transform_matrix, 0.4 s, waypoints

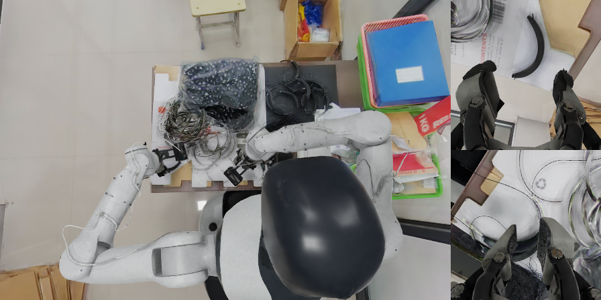R 263 41 99, -16 26 -95, 80 60 3, 23. L 301 353 104, 10 -13 -99, -98 -18 -7, 60. Camera 141 121 1227, 16 -2 -99, -11 -99 0
right matrix: -0.576 0.802 -0.156 0.263 0.758 0.596 0.264 0.041 0.305 0.034 -0.952 0.099; gripper: 0.023
left matrix: 0.166 -0.982 0.095 0.301 -0.976 -0.178 -0.129 0.353 0.143 -0.071 -0.987 0.104; gripper: 0.060

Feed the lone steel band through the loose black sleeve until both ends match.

right matrix: -0.723 0.641 -0.257 0.224 0.600 0.767 0.225 0.084 0.342 0.008 -0.940 0.070; gripper: 0.022
left matrix: 0.073 -0.997 0.011 0.285 -0.997 -0.074 -0.027 0.354 0.028 -0.009 -1.000 0.077
